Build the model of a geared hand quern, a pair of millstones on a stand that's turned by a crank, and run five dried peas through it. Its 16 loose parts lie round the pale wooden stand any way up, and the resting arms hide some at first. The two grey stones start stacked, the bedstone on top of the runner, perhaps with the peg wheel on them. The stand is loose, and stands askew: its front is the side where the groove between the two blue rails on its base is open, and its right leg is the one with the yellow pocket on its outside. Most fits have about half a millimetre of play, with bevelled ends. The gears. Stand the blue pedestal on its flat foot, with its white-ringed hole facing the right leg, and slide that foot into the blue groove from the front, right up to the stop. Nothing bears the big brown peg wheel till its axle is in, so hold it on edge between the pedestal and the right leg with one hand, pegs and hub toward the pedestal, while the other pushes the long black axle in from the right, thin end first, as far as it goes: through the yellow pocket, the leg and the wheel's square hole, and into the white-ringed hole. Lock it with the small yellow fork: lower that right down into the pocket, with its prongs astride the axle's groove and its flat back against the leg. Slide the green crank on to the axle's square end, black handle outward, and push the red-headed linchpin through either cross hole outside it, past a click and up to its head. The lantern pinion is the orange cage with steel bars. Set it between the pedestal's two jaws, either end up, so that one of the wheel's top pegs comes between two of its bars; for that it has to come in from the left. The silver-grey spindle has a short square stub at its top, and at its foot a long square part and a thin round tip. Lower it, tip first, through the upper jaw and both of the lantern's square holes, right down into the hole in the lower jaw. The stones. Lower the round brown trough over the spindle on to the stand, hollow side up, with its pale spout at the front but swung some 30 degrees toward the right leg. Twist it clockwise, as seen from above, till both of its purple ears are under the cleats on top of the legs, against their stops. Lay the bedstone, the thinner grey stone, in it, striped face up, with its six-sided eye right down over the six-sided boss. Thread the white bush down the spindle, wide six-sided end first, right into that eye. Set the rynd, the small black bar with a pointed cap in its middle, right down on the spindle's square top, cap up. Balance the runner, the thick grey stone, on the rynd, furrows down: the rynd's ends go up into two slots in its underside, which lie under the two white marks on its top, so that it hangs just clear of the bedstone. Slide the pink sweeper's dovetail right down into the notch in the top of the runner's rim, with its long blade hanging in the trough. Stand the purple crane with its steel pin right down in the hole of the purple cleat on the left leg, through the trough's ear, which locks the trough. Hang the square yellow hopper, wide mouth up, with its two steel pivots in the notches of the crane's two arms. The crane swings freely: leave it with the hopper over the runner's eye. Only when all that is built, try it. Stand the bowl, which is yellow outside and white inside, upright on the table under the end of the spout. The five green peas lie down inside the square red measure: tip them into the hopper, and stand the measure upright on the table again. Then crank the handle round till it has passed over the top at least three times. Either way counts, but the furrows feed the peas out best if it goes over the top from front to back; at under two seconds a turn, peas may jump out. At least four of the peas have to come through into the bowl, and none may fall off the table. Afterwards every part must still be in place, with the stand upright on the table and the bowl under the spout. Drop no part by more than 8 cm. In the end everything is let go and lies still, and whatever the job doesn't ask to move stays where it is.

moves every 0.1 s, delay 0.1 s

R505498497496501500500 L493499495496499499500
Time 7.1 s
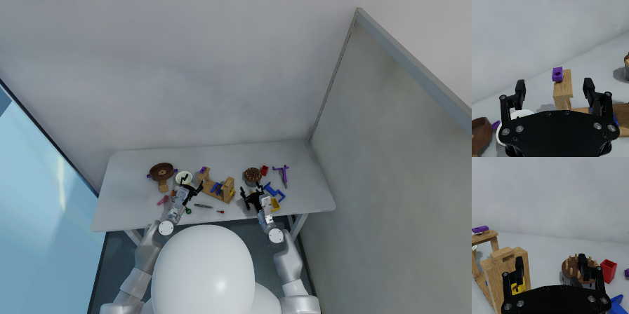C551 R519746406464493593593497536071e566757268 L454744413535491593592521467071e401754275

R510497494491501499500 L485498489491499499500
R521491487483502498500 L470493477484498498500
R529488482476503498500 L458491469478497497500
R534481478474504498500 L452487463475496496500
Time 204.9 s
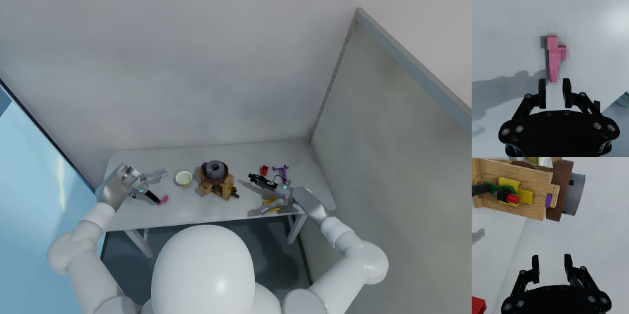C551 R520746416419520555471405492033e599702311 L404777401518597515575496434020e381697315

L504513502
L506516502
L506516502
L505513502
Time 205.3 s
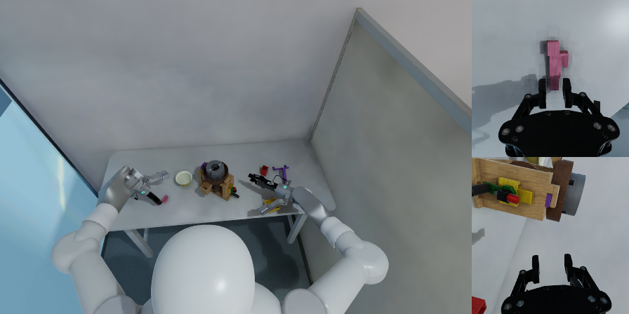C551 R520746416419520555471405492033e599702311 L406783402518597515575496434020e382699316

L503509501
L502505501
L502502501499501500481
L502501501499501500481
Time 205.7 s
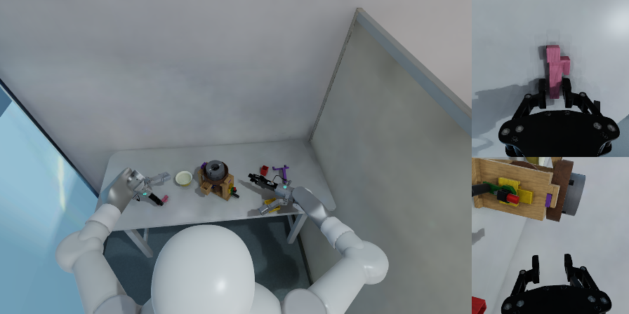C551 R520746416419520555471405492033e599702311 L406785402519597514575495434013e384700317

L501500501500500500489
L500500500500500500489
L500500500500500500489
L501497500
L501494500
L500484500
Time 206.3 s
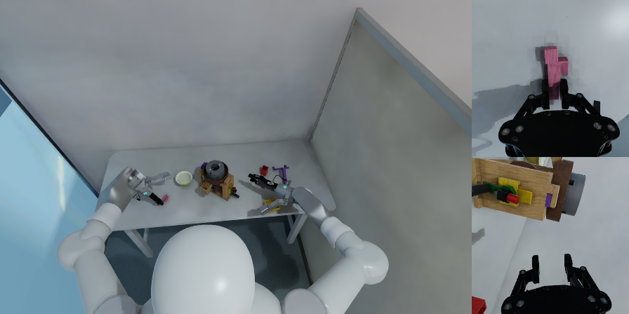C551 R520746416419520555471405492033e599702311 L407784403519597514575495434013e384699317

L499477500
L499477501
L499482500
L499491500
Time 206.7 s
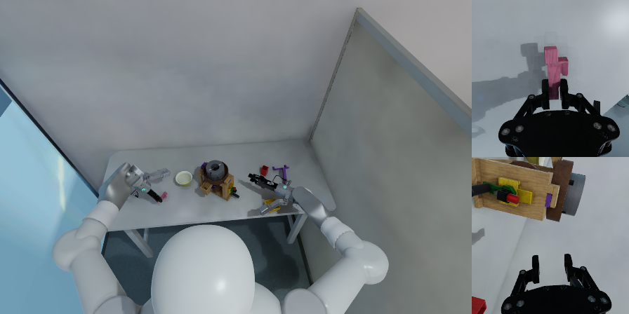C551 R520746416419520555471405492033e599702311 L407776403519597514575495434013e383696317

L499497500
hold
hold
R498497500497502503492 L505495501505500501490
R496494500493503506492 L511490502509500501490
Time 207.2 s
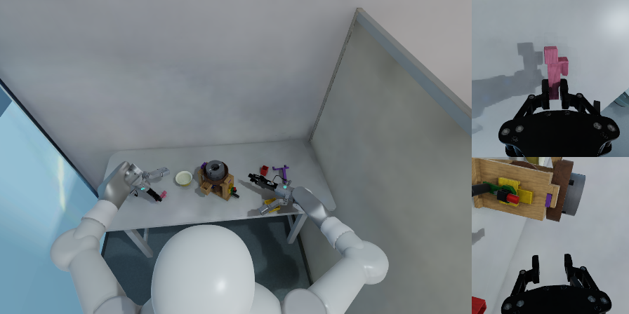C551 R520745417420520556473404495031e599702311 L407775403517597518575499434013e380696314

R491488498487505512494 L525479503517501500490
R488483498482507516500 L533472505523501500490
R485481497480508518500 L540466504527502500490
R485479498480509519500 L541465504529502501490
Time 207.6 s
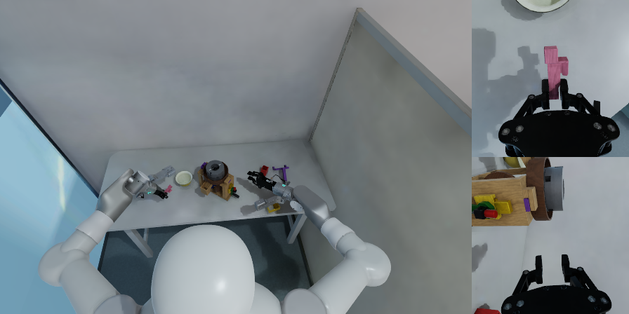C551 R517739417422518560495403522025e600701309 L418763407515587548574522437013e374701306

R485478498479509520500 L543466504529502501490
R485479497478509520500 L544466504529502501490
R484479497479509520500 L545466504529502500490e502516495
R484478497479509520500 L545466505529502500490e507515501
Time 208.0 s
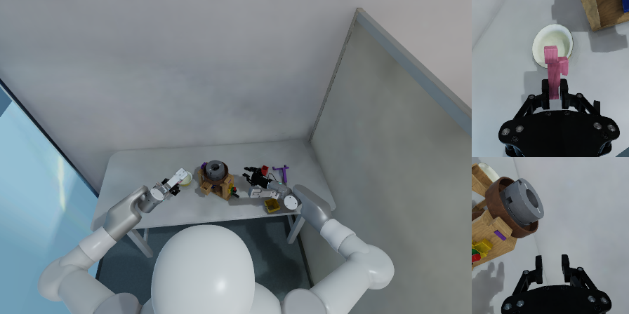C551 R511730416427517566532422554025e602701308 L437745412512553584572554456013e373711301

R485479497479509519500 L545467505529502502490
R485478497479509519500 L546467506529503502490
R484477497479508520500e498506501 L547468506528503501490
R484476498479508520500e496507503 L545467507528502501490
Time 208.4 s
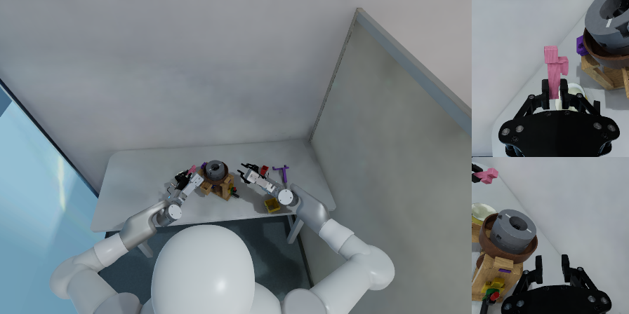C551 R507722416431519570556451567025e601701308 L452730416513516598569570479013e379717305

R483479497478509520500 L545467508528502501490
R483478497479509520500 L544466509529502501490
R483478497479509520500 L541468509527501502490
R484479498479509519500 L539469509525501502490
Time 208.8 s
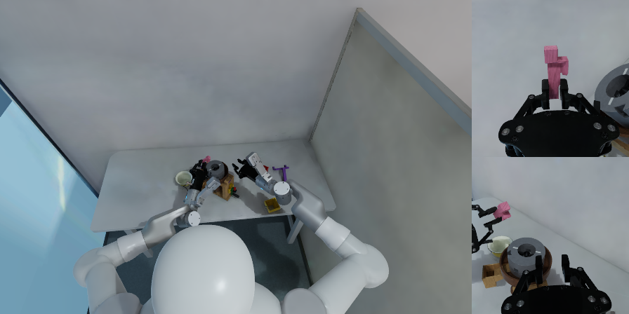C551 R501713415436525573576501566025e598703311 L471714420515470594565575513013e393723313

R484477497479508519500 L529476507519501501490e532508514
R484477497479509520500 L519485505512500500490e523506508
R484477498479509520500 L508493503505500499490
R483478497479508520500 L503498501
